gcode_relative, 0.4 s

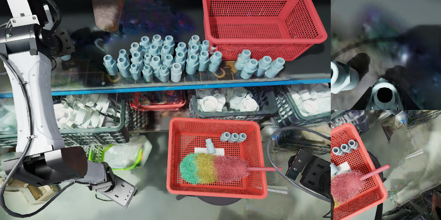R 276 -270 303, 48 0 -88, 0 -100 0, 98. L 272 500 330, 42 53 -74, 78 -63 -1, 24. Camera 46 10 800, 37 20 -91, 47 -88 0

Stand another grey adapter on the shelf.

T1 G91 G1 X0.0 Y0.0 Z0.0 A0.0 B0.0 C0.0 S98.2
T2 G91 G1 X0.3 Y-0.1 Z-2.1 A0.0 B0.0 C0.0 S0.0
